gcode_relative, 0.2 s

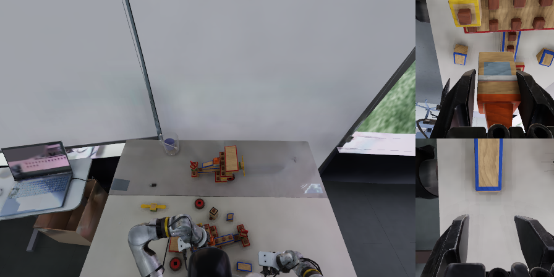R 114 -220 52, 5 49 -87, 99 -11 -1, 40. L 180 4 170, 2 -36 -93, 99 15 -3, 31. Camera -67 -1 1086, 65 -1 -76, -3 -100 -2

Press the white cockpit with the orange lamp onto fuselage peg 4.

T1 G91 G1 X0.0 Y0.0 Z0.0 A0.0 B0.0 C0.0 S39.5
T2 G91 G1 X13.0 Y-19.3 Z-39.2 A0.3 B0.3 C-0.1 S0.0
